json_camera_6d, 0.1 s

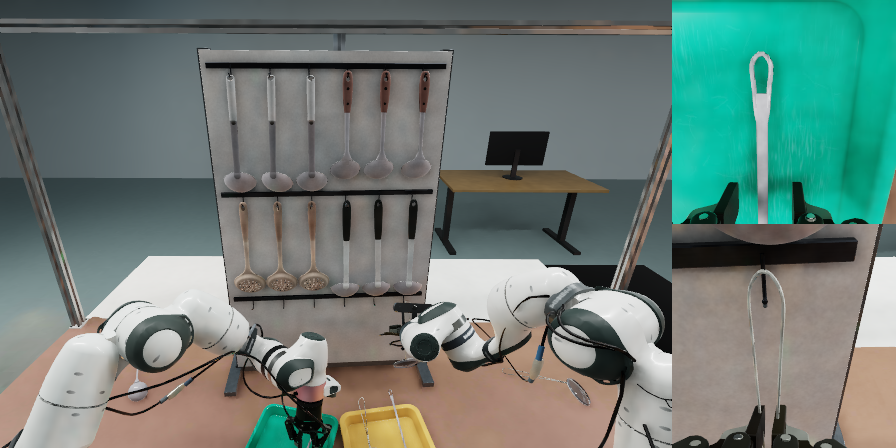R 239 350 1261, 6 13 99, 100 3 -7, 11. L -86 664 1092, -7 99 11, 97 9 -22, 37. Camera 1057, 0 -92 -38
{"right": {"position": [0.239, 0.350, 1.261], "rotation": [0.034, -0.991, 0.128, 0.997, 0.025, -0.067], "gripper": 0.011}, "left": {"position": [-0.086, 0.664, 1.092], "rotation": [0.225, -0.093, 0.970, 0.972, 0.088, -0.217], "gripper": 0.037}}

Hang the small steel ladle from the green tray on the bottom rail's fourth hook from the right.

{"right": {"position": [0.239, 0.350, 1.261], "rotation": [0.035, -0.991, 0.129, 0.997, 0.026, -0.068], "gripper": 0.000}, "left": {"position": [-0.087, 0.663, 1.091], "rotation": [0.226, -0.092, 0.970, 0.972, 0.090, -0.217], "gripper": 0.034}}
